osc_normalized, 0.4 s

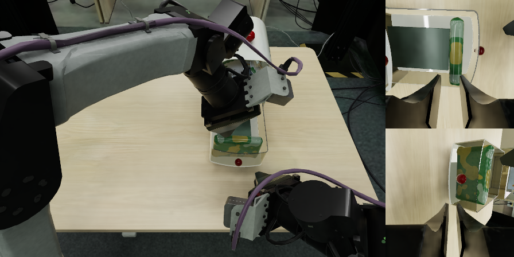R 200 -46 72, 68 54 -50, 59 0 81, 11. L 296 13 121, 4 -53 -85, -100 3 -7, 26. Camera -39 93 563, 60 -1 -80, 0 -100 1

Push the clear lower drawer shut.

[0.000, 0.000, 0.000, 0.000, 0.000, 0.000, 0.77, 0.010, 0.017, 0.104, -0.046, -0.047, 0.011, 0.23]
